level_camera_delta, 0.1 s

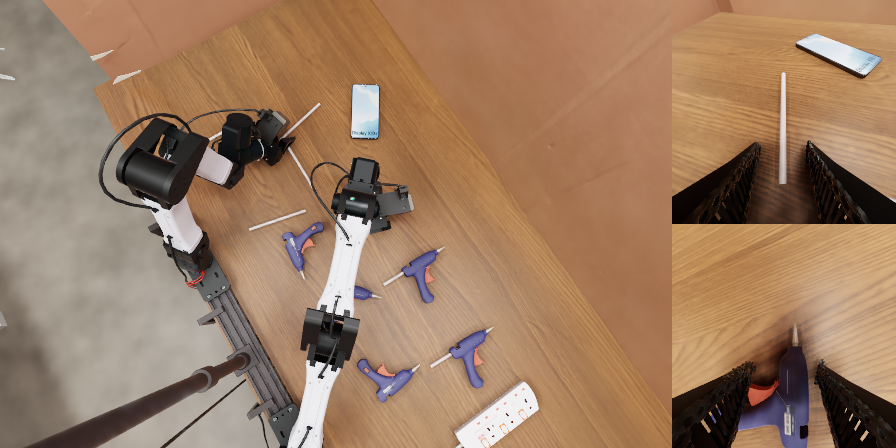R 115 970 243, 38 91 19, 23 10 -97, 62. L -128 984 449, 58 56 59, 71 -1 -70, 45. Camera 999, 1 98 21, 100 -1 0

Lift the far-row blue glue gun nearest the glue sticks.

R503520498497500501501 L504501506500499500499
